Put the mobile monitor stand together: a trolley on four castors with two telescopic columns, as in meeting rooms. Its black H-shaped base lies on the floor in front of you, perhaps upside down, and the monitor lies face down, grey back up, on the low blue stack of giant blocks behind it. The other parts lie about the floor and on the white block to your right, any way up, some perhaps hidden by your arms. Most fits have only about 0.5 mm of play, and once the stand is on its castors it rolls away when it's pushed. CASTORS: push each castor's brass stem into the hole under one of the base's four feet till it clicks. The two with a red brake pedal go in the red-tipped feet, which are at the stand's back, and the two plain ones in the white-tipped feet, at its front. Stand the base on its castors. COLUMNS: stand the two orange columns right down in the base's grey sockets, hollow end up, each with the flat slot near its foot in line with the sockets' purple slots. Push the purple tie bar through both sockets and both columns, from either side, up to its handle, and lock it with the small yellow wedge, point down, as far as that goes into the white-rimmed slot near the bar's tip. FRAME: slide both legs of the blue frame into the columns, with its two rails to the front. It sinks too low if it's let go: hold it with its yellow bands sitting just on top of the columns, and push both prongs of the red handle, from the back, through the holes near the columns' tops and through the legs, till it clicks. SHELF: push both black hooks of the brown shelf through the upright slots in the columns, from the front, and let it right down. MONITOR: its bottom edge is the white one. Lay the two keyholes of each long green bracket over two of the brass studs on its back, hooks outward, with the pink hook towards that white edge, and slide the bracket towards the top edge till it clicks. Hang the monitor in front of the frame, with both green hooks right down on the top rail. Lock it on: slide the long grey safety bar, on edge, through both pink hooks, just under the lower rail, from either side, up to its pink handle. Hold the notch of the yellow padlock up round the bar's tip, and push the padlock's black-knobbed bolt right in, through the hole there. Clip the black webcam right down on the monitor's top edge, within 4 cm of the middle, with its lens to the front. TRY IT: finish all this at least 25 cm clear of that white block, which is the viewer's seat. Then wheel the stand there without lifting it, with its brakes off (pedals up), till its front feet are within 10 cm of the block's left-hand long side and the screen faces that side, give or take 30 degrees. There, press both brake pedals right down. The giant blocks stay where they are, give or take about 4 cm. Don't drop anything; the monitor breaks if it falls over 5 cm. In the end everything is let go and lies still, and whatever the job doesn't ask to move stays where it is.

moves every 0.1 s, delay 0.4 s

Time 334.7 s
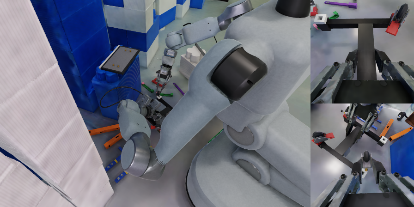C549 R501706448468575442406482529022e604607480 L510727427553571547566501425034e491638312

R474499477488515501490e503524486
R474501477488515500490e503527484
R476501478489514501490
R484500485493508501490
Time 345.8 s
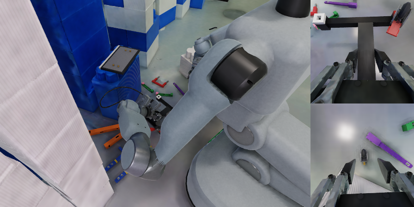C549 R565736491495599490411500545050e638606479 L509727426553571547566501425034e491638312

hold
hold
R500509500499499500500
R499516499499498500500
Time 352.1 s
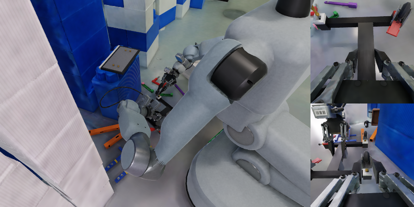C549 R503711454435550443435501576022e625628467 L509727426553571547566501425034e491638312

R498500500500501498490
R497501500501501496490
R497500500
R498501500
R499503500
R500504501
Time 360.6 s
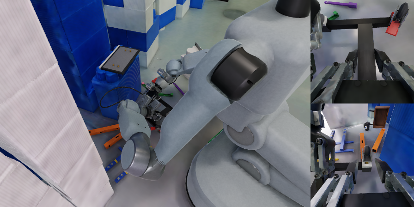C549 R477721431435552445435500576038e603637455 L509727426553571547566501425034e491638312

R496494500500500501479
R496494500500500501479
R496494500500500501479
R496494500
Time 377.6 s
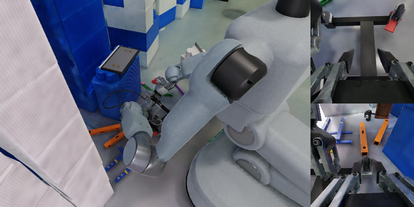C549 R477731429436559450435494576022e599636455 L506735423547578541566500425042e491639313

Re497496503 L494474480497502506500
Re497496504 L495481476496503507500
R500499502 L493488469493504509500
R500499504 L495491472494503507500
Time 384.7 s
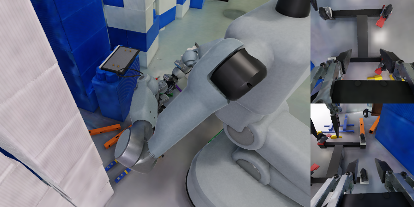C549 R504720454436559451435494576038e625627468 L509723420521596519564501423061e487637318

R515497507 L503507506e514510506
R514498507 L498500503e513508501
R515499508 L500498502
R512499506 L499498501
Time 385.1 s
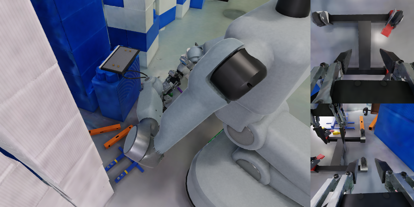C549 R512718460436559450435494576038e630624469 L513732425519597517566501425061e492641324

R510499504 L499498502
R508499503 L500498502
R508499503 L500498502e510506500
R508500503 L500498502e511507500
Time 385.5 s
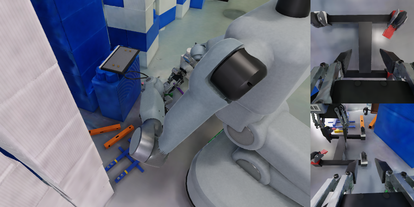C549 R517717464436559450435494576038e633623470 L512733426519597517566501425061e495644325

R508500503e505502497 L501498502
R507500502e504503497 L499498502
R505501500 L499498502
R504502498 L499498501
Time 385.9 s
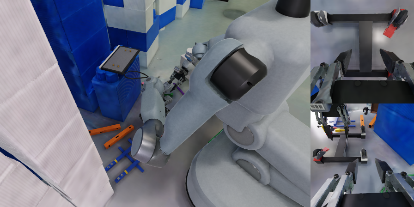C549 R520717465436559450435494576038e635622470 L512733426519597517566501425061e496645324

R504502497 L499498501
R504502497
R502502497
R501501497
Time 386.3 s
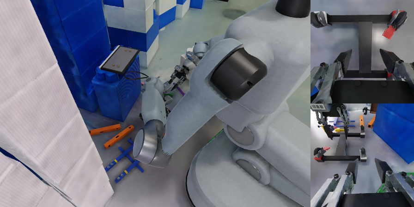C549 R520716467436558450435494576038e636622470 L512733426519597517566501425061e497645324

R501501497
R501501497
R501501497
R501501497
R501501498
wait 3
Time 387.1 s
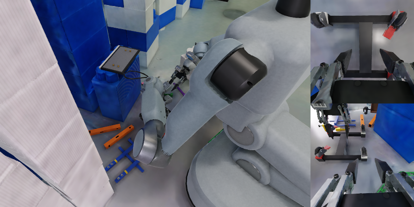C549 R521716466436559450435494576038e636622470 L512732426519597518566501425061e498645324

L503508502
L505515504
L506514503
L505513501
L504512502499501500500e512507505
L505511501e514507505
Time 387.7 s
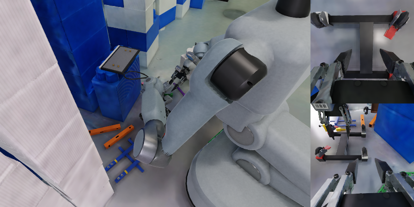C549 R521717466437559450435494576038e636622470 L512735427519597518566501425061e498646325

L503506501
L501506500
L502507502
L503508502
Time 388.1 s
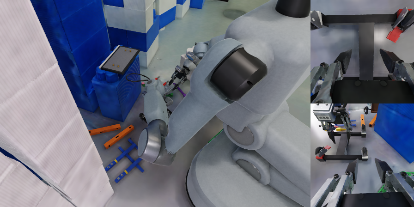C549 R521717466437559450435494576038e636622470 L514739428519597517565501424061e501648327

L502508501e511505503
L502506501e511505502
L503503500500499499460
L500501500500500500460
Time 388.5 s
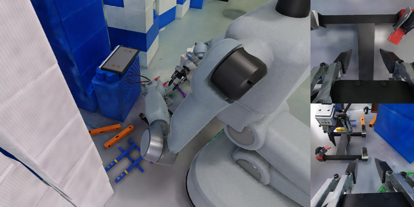C549 R521717466437559450435494575038e636622470 L514741428519597517566500425061e504649328

L501501501500500500460
L501500501500500500467
L500500501500500500466
L500500501500500500466
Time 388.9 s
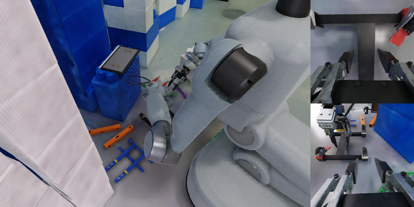C549 R521717466437559450435494575038e636622470 L515743428519597517566500425034e506650328

L501500501
L501500501
L500500501
L500500501
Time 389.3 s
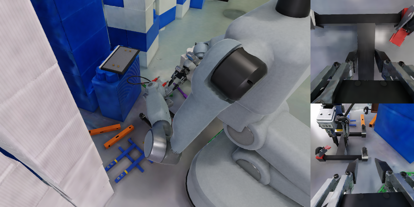C549 R521717466437559450435494575038e637622470 L515743428519597517566500425034e506650327

R500480498493503500500 L501484500501500499490
R501461497486506500500 L501468499502499499490
R501455499484508500500 L499456496507497496490
R502458497484508500500 L501453492512495492490
R503464492484507501500 L500455485513494490490
R504468492484508501500e519501492 L500454484515493489490
R505475491485507500500e518503491 L499457486514494489490
R505479492486506500500 L498462485512494490490
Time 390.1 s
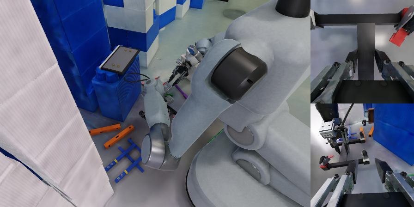C549 R522701464431547444443513581038e642620470 L515729424525593525569501427034e505647317

R503484494490505500500 L499472491509496493490e515493473
R504487493489505500520 L499472490509496492490
R504485491486506500520 L501466490511495488490
R505491493490505500514 L498476491508496492490
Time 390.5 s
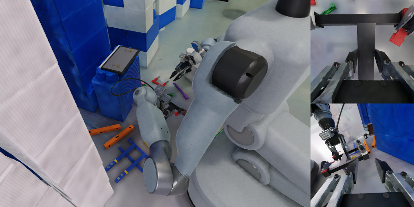C549 R523690460425534443451530582038e649620467 L516712418537582544575501434034e509644299

R506492491490505500500 L497477492507497490490
R506489488486507500500 L501468492509496485490
R508491484484508500500 L496470491508495484490e501491486
R509493483484507500500 L496474492506496483490e496491489
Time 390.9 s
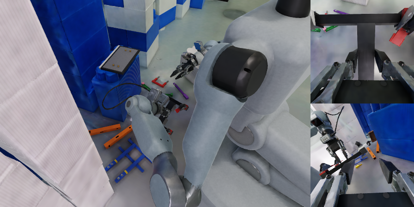C549 R524685457421525443457543579057e653621465 L516702413545571555578499438034e514640289

R509496482483507499500 L496478494504497482490
R509498482483508499500 L497480497503497481490
R510502480484508500500e515509479 L497483501502496481490
R511505480484507500500e514511478 L496485503501496481490e486496502
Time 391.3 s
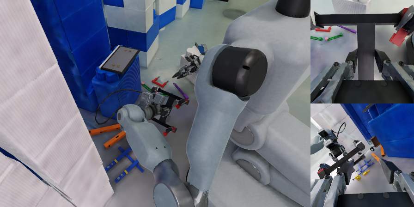C549 R527681451415512448464560572057e659622460 L517689410557551564580486441034e517638285

R510508479483508500500 L497487504500497480490e480494502
R510510478483508500500 L498492502498498481490
R510515476483507500500 L500492504497498480490
R511517476483507500500 L499492506497497480490e489501508
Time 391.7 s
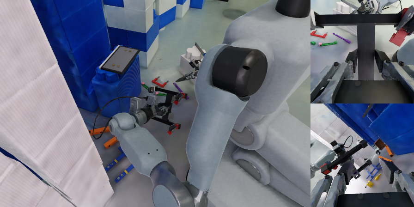C549 R530681444410501456472575559057e664625453 L516681410565531569576466444034e515638285

R507513486490505499500 L498493508497497481490e487498506
R504506495497501499500 L499497506496498482490
R500499504 L499495507497497480490
R499499504 L499494508497496480490e496502506
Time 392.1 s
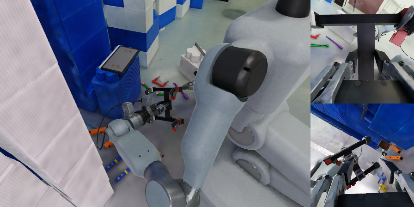C549 R534685435406490468476588542057e667629446 L515677411569514571565444449034e511638288

R499499503 L499495509496496481490e493499503
R499499503 L500497508495497481490
R499499502 L501496509496496481490
R499499502 L501495511496495481490e502502502
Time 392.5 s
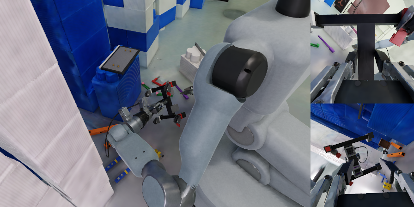C549 R535687433406490468478589540057e668630443 L514675414567499574549425455034e509639290

R499498502 L502496513496494481490e502501501
R499498502 L505499514496494482490
R499499502 L509503523500493486490
R499499502 L511506528503494491490e509513518
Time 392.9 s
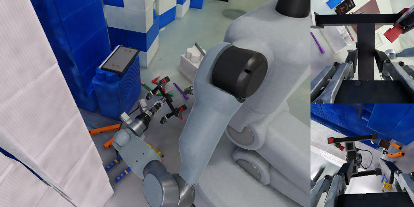C549 R535687433406490468478589540057e668630443 L513674417560488579529412464034e511641292

R499499502 L507504524503496495490e499507516
R499498502 L507505518503499500490
R499498502 L507506517504500503490
R499499502 L506504516504500503490
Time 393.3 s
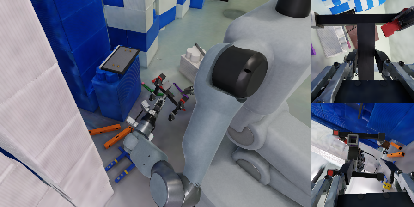C549 R535687433406490468478589540057e668630443 L515676425549479585515407468034e514644295

R499499502 L504502513504500503490
R499499502 L504501510504500502490e491502512
R499499502 L504500509503500501490e491500510
R499499502 L504501507502501501490
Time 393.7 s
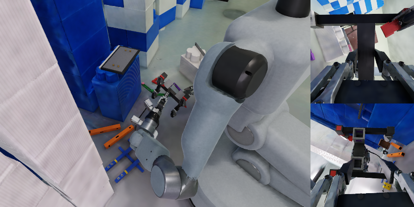C549 R535687433406490468478589540057e668630443 L518680432549478584518408465034e513646301

R499499502 L503501507502501502490
L503499509
L503498508503500501490
L503497505
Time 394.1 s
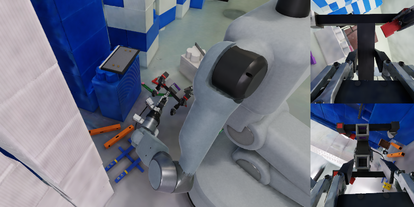C549 R535687433406490468478589540057e668630443 L519682434549477584521410462034e512647305

L502497503
L501496503
L501495503
L502495502
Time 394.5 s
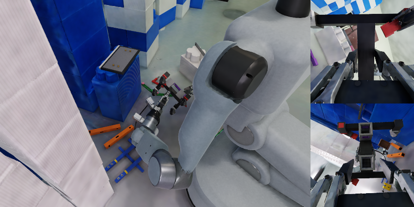C549 R534687433406490469478589540057e668630443 L520683436550476583523411461034e512648307

L502495502
L502495502
L502495502
R490500496 L502495502
R481501492499500500500 L501496502
R482500490 L500497501
R486500492 L500498501
R488501494
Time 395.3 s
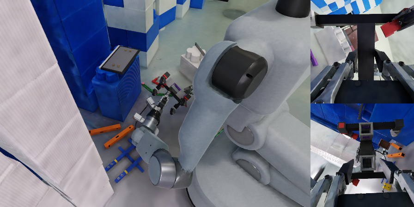C549 R533687434405491469478589540057e667631443 L520683437550476583523411460034e512648308

R489499494
R493499495
R494499495
R493500495
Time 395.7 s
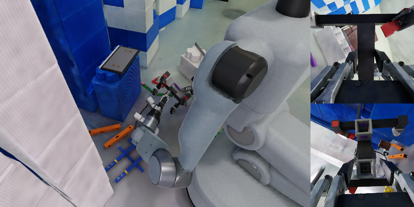C549 R527687431405490469478589539057e664634442 L520682437550475583523411460034e512648308

R493499495
R493499495
R493500495
R496499495500499501460
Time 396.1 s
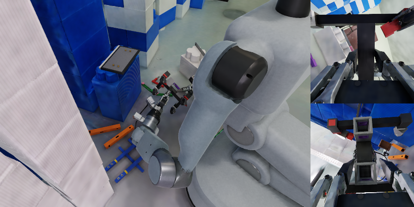C549 R524687430405490469478589539057e662635442 L520682437550475583523411460034e512648308

R499499497500499501460
R500501499500500500460
R500502499500500500467
R500503499500500500467
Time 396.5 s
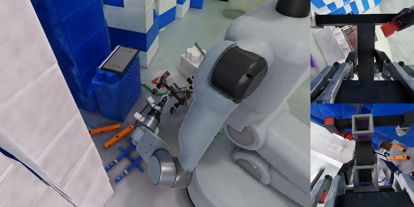C549 R521686429406489469477589539047e661636441 L520682437550475583523411460034e512648308

R500503499500500499467
R500502499
R500502499
R500503499
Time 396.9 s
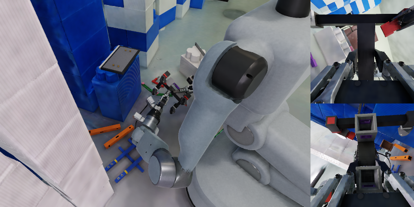C549 R521686429406489469476589539034e661636441 L520682437550475583523411460034e512648308

R500503499
R500503499
R500503499
R500503499
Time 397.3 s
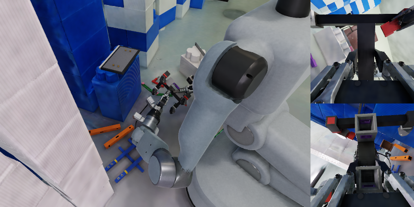C549 R521686429406489469477589539034e661636441 L520682437550475583523411460034e512648308

R500503499
R500503499 L501500499500500500520
R500503499 L501500499500500500520
R500503499 L501500500500500500518
L499503500499500500506
L499505500
L499505500
L499505500
L499505500
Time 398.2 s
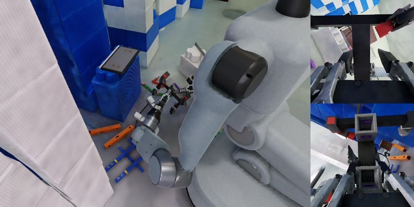C549 R521687429406490469478589539034e661636441 L520681437550474583522412459054e512648308

L492509490
L486512479
R500500502 L481516473497499501500
R501500505 L481517472497499501500
R501499504 L485517469494497506500
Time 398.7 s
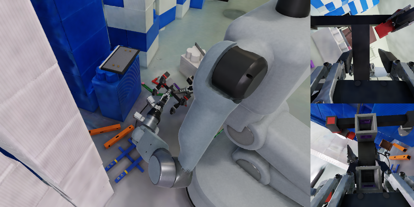C549 R521686428406490468477589539034e661636441 L520680436550473582521412458055e511648308

R500497501 L488517465491494510500
R499496500 L492512466491494510500
R501501500505497500490 L494510467491495510500e495473458
R504507500510495498490 L492510464491495511500e494469458
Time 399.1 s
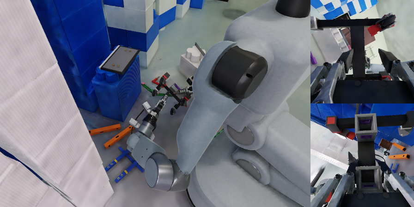C549 R521688429406491469478589539034e661636442 L514683426550476583524412459055e509644301

R504508503510495497490 L494511466492496510500
R503508503510495498490 L494511466492495510500
R503508500511494498490 L492511464491494511500
R503508502511494497490 L492511466491495510500
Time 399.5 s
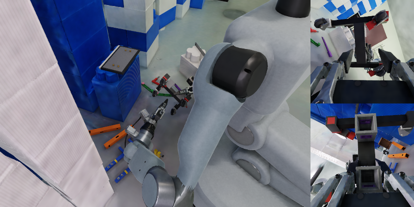C549 R523690428407495465479587544034e660635443 L511685412546491588540413471055e508635286

R504507502511494497490 L493510466491495510500
R503506501511494498490 L491510463491494511500
R503506500510495498490 L492510465492495510500
R503509501512493497490 L495508480494498506500
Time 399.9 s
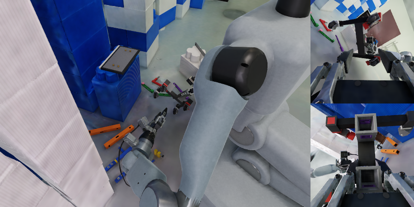C549 R525696429410506458480581555034e660633447 L509687400541505591553417481055e507622272

R504511500514492496490 L496507492496499502500
R504512502515492496490 L495507497
R505512501516491496490 L496508496
R505512501516491496490 L496508496
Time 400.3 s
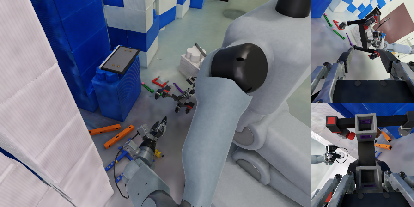C549 R527702428414519452479572566034e660630451 L507688389535517592563423490055e507612264

R505511501515492496490e499495505 L496508496
R505512500515492496490e499497504 L495508496
R504512501515492496490 L495508496
R504512501515491496490 L496506497
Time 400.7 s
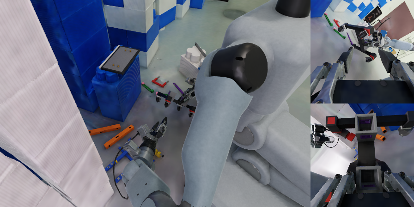C549 R531710430423537449475557578034e660627455 L507688389535517592563423490055e507611263

R503512501515491496490 L497506497
R504512500516491496490 L497506497
R504512500516491496490 L497506497
R504512500515492496490 L497506497
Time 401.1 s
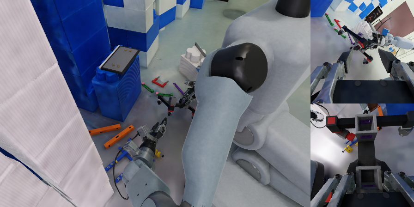C549 R534718430433555450469541586034e659625458 L507688389535517592563423491055e507611263

R504513500515492496490 L497506497
R503513498515491496490 L498504498
R502512497515491496490 L498502499
R501512498513492497490
